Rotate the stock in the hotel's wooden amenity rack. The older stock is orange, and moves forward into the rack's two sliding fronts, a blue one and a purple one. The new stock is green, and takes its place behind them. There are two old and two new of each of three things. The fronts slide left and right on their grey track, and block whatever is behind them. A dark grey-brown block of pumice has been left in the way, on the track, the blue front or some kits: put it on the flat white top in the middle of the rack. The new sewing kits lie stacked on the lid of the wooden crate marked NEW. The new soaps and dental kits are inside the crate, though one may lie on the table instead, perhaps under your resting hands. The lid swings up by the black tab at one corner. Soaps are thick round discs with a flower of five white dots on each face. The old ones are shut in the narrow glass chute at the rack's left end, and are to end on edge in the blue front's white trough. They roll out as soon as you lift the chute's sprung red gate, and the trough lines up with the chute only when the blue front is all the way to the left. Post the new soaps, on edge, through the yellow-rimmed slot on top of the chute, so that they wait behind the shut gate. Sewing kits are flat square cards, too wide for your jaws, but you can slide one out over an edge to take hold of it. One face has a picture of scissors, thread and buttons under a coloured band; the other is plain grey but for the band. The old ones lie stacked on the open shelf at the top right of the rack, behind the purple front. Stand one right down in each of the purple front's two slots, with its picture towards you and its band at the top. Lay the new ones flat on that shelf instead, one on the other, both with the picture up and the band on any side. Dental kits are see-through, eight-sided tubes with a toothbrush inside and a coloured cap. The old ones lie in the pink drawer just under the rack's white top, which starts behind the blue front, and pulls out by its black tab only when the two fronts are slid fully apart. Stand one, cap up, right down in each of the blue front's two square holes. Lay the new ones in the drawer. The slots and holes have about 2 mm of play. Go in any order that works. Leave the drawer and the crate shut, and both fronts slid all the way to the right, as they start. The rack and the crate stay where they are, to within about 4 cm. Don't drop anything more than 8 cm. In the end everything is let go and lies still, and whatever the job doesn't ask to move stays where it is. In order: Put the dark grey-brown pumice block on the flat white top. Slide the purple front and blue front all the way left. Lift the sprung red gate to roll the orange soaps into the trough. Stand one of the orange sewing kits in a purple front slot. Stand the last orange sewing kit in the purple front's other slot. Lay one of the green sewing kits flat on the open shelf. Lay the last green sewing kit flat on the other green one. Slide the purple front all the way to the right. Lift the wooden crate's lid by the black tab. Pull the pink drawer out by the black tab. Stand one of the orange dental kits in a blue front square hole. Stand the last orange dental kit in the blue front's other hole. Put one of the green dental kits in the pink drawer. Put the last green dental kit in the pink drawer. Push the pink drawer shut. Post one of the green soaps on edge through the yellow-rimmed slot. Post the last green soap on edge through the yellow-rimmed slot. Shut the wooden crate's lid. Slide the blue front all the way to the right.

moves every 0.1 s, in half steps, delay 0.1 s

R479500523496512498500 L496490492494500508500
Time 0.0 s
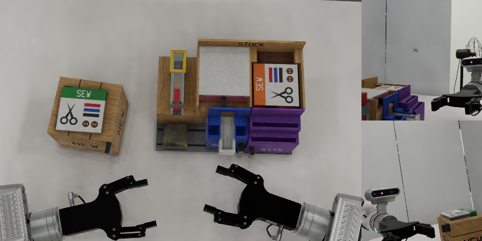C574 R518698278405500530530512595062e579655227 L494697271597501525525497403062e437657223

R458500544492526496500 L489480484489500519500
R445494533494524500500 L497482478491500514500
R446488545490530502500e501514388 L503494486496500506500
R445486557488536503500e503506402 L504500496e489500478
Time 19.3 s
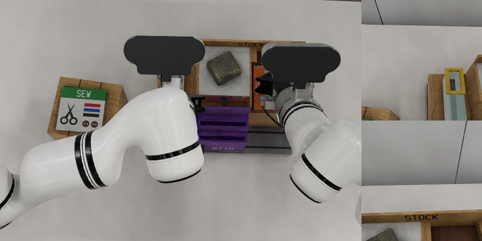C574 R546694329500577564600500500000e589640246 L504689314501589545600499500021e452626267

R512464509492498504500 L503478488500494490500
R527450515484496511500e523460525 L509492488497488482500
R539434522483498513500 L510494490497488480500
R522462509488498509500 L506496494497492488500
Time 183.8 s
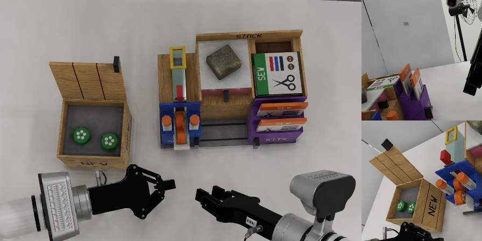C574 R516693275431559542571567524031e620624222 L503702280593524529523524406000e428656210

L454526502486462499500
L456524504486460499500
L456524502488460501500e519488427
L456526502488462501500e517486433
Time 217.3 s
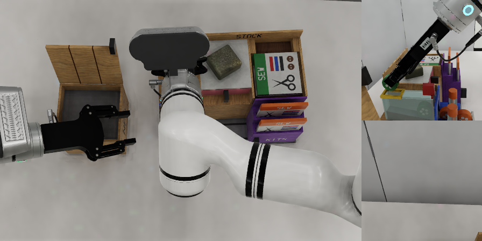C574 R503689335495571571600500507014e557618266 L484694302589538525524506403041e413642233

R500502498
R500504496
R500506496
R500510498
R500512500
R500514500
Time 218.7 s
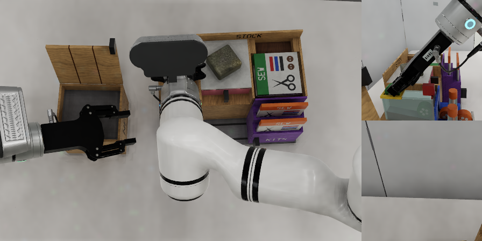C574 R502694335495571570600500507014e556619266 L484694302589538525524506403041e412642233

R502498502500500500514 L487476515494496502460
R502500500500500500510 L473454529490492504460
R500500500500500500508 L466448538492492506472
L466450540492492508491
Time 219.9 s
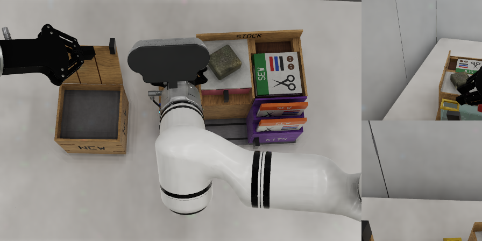C574 R503687330495571570600500507023e558616267 L471670327578555531534505406000e406623247

L503500520506504510500
L501504520508502510500
Re500488504 L503504518508502508500
Re500488504 L505506512506502508500
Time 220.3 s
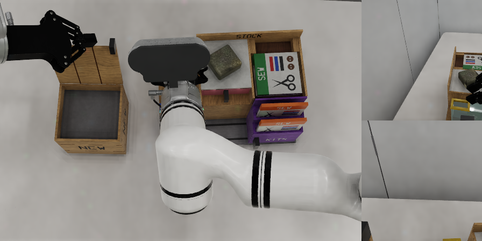C574 R503687331495571570600500507023e558616267 L472670331575558532532511406000e409621251

L505506512504502506500
L503506512504502506500
L503506512504502506500
L502504510504502506500
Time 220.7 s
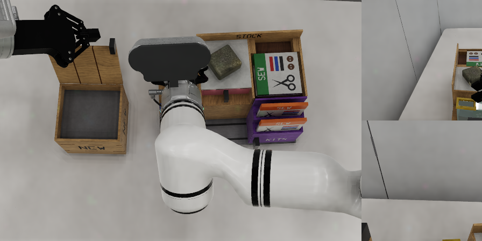C574 R503687331495571571600500507023e558615268 L473671333573559534530516406000e410621252

L500504506
L498504502
L498504500
hold
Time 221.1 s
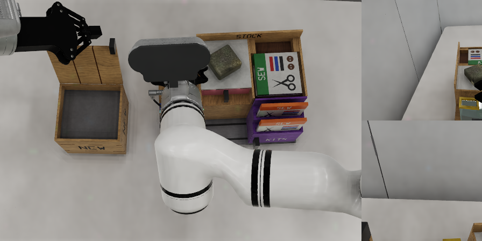C574 R503687331495571570600500507023e558615268 L473671335573560534529518406000e410620253

hold
hold
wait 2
R524482495490498500538 L508508504
R546464490482498499538 L516514507
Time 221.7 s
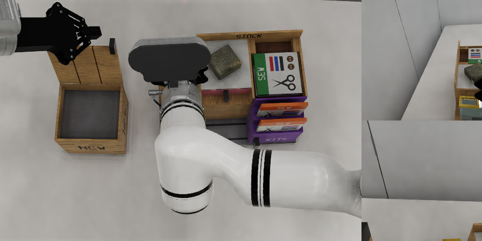C574 R503687330494572569600500508029e559614268 L473671335572560534529518406000e411620253

R558458501484502499527 L518516507
R562478505492502500508 L516514507
R571496511496502504500 L516516509
R577504512 L518516509
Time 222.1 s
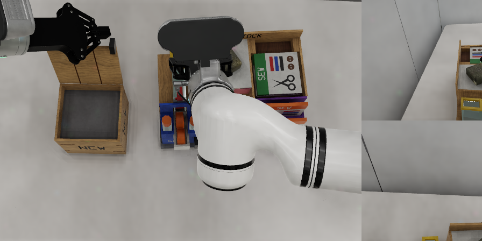C574 R513681329493578563600501509061e570608269 L476674336572560534529518406000e413622255

R577502514 L512506491502502502500
R575504513500500502500e575512477 L505496474502504504500
R577504512500502504500e575514473 L495494468502504506500
R548504508 L494494452505508512500
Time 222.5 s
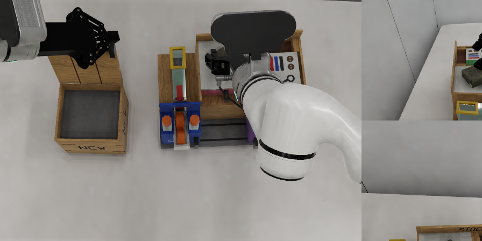C574 R530682332492578562600504509061e584609266 L479674333572561533526520406000e411622252

R518500505 L495494436507512516500
L493498444507510514500
L492508446507510514500e476504467
L495516436507514518500e478506465
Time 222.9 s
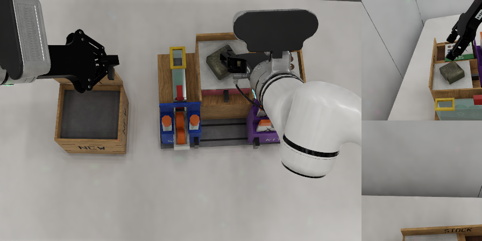C574 R532682332492578562600504508061e588609265 L480673322569566530517526405000e405621247

L495518442505512514500
L494526448505512514500
L493538444507514518500
L496534450507512516500
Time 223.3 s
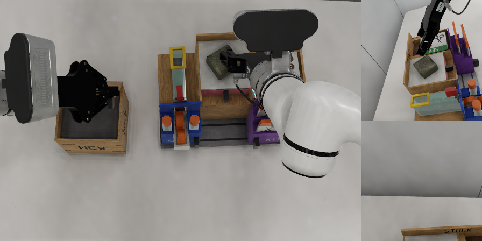C574 R532682332492578562600504508061e588609265 L480677310564572527504532405000e402622241

L496542460507510514500
L496554460507514516500
L498548462505512514500
L501548474507512514500
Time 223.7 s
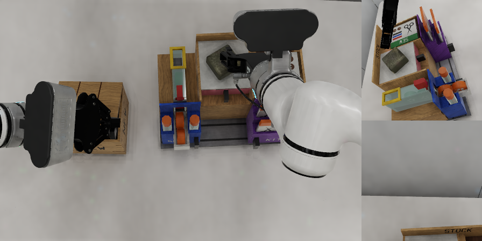C574 R532682332492578562600504508061e588609265 L480688300558578524490536407000e401624238

L499562476509514516500
L499542482504508510500
L502530490502506508500
L502536494504508510500
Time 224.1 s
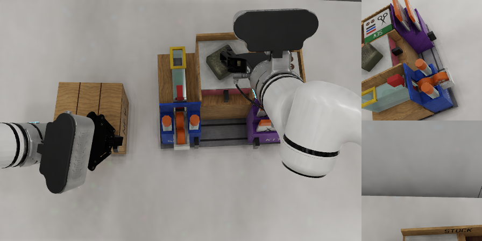C574 R532682332492578562600504508061e588609265 L480696297553581524481539410000e401627237

L502526494502506506500
L500506502
L486474497
L475448489
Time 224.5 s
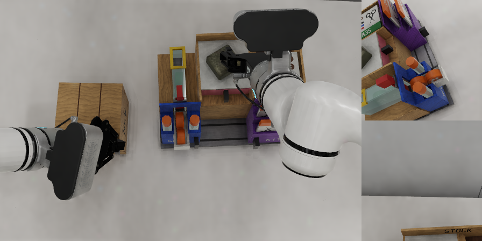C574 R532682332492578562600504508061e588609265 L480699296551583523477539411000e402628237

L478462491
L516498495498492500500
L554512498498488498500
L560506497502494496500
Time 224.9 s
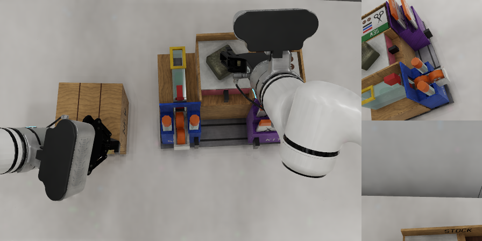C574 R532682332492578562600504508061e588609265 L480694295550583525482538409000e401625237

L539526512496492502500
L525552525490486506500
L525560529490486508500
L529560523492492506500
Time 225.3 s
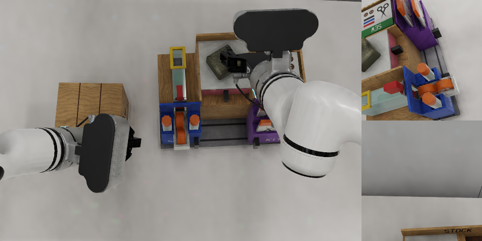C574 R532682332492578562600504508061e588609265 L488703299545585525490533406000e409632243

L531562521494494502500
L525546515
L536526508
L548514508
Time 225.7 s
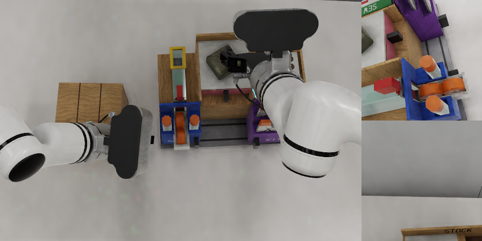C574 R532682332492578562600504508061e588609265 L493713302543587525492531405000e418636247

L566508505
L574502505
L556498499
L554500500
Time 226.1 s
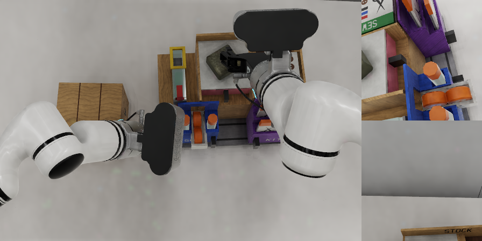C574 R532682332492578562600504508061e588609265 L504714303544587525492531405000e426638251

L560504503
L556498501
L542498498
L532502503
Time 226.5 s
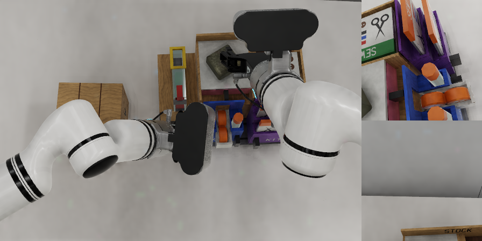C574 R532682332492578562600504508061e588609265 L514714304544587525492531405000e434639254

L524500501
L512498499
L484480493
L471464485
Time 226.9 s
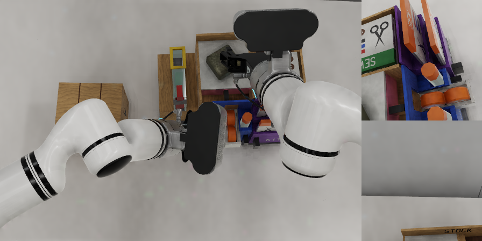C574 R532682332492578562600504508061e588609265 L518713304544587524491531405000e436639255

L468474491
L467492487498498502540
L471498479498498502540
L473502479498498502540
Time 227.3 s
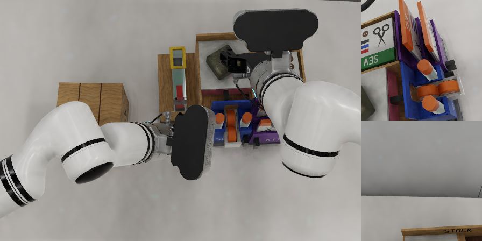C574 R532682332492578562600504508061e588609265 L513708301544587524492531405018e431638254

L475504485500500502534
L479502489500500500521
L482502491500500500510
L486502491
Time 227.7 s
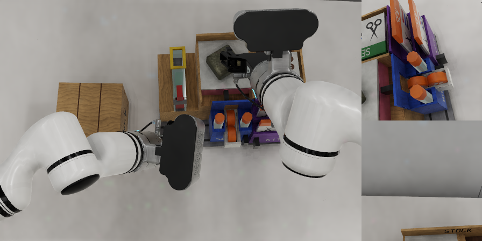C574 R532682332492578562600504508061e588609265 L509708298544587524491531405060e427638252

L488502491
L486500491
L486502493
L488502495
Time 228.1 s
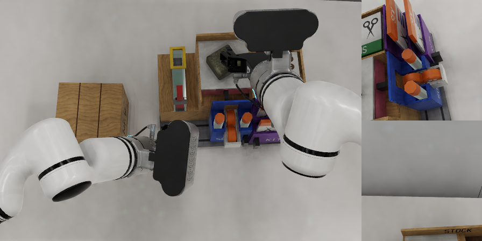C574 R532682332492578562600504508061e588609265 L508708296544587524491531405061e425639250

L492502498
L494502500
L496502500
L496502500
L496502500
L496502500
hold
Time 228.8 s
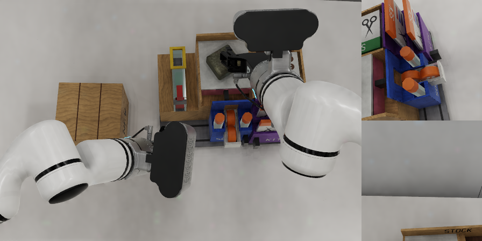C574 R532682332492578562600504508061e589609265 L507708295544587524491531405061e424639250

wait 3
R501496470
R500494446
R501494446
R507496472
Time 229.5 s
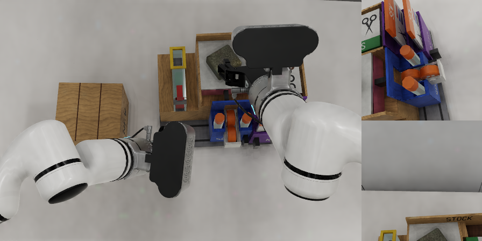C574 R531681324491578562600505508061e590610264 L506708295543587524491531405061e424639250

R505498476
R505498472
R503498472
R503498478
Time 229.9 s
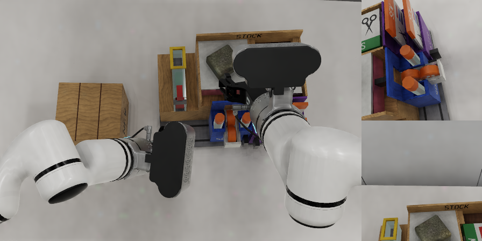C574 R531680319491578562600504508061e591610264 L506708295543587524491531405061e424639250

R503498482
R501500484
R501500486
R501500486
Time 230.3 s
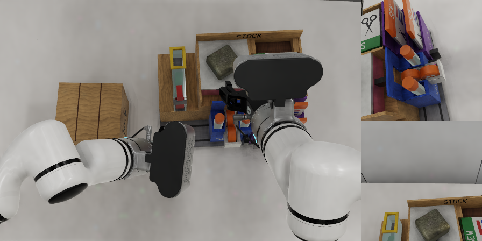C574 R532679316492578562600504508061e591610264 L506708295543587524491531405061e424639250

R501500486
R501500488
R500502492
hold
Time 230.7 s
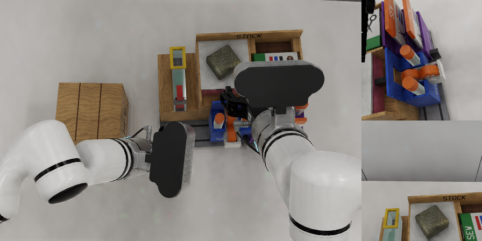C574 R532679314492578562600504508061e591610263 L506708295543587524491531405061e424639250

hold
hold
hold
hold
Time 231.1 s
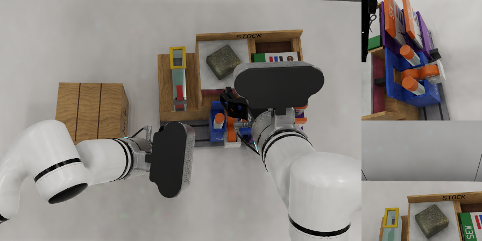C574 R532679314492578562600504508061e591610263 L506708295543587524491531405061e424639250

hold
hold
hold
hold
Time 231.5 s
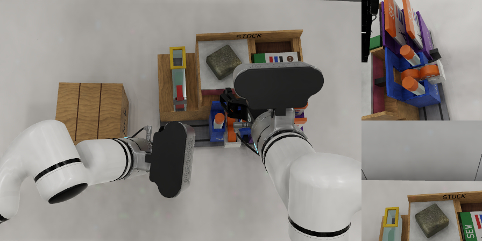C574 R532679314492578562600504508061e591610264 L506708295543587524491531405061e424639250

hold
hold
hold
hold
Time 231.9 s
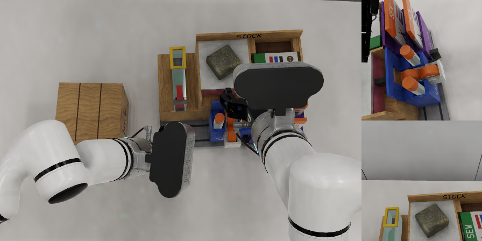C574 R532679314492578562600504508061e591610264 L506708295543587524491531405061e424639250

done
